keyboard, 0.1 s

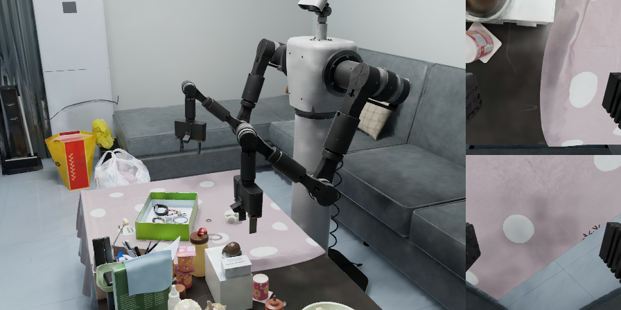R -197 726 2051, -3 100 0, -93 -2 36, 80. L 47 725 1344, 0 100 2, -36 -2 93, 80. Camera 916, 0 34 94, 100 0 0

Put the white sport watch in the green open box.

-
